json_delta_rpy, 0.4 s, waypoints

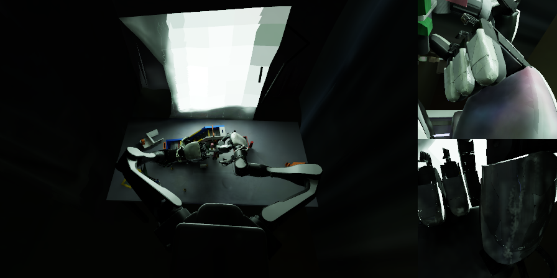R 416 3 220, 36 83 -42, -90 43 7, 34, tips 30 100 74, 32 41 79, 27 73 8, 43 70 -3, 56 69 -17. L 367 71 152, -5 -71 -70, 7 -70 71, 14, tips 27 -89 77, 28 -48 79, 22 -72 16, 38 -71 6, 54 -70 -5. Camera -198 31 1221, 54 4 -84, 9 -100 2

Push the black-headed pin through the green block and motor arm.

{"right": {"position": {"x": -0.1, "y": 0.1, "z": 0.1}, "rotation": {"roll": 0.0, "pitch": 0.0, "yaw": 0.1}, "grip": 0.52, "thumb": {"thumb_x": 0.0, "thumb_y": 0.1, "thumb_z": 0.0}}, "left": {"position": {"x": 0.7, "y": -0.1, "z": 0.0}, "rotation": {"roll": 0.1, "pitch": 0.0, "yaw": 0.0}, "grip": 0.38, "thumb": {"thumb_x": 0.0, "thumb_y": -0.1, "thumb_z": 0.0}, "index": {"index_x": 0.0, "index_y": 0.1, "index_z": 0.0}, "middle": {"middle_x": 0.0, "middle_y": 0.0, "middle_z": -0.1}, "ring": {"ring_x": -0.1, "ring_y": 0.0, "ring_z": -0.1}}}
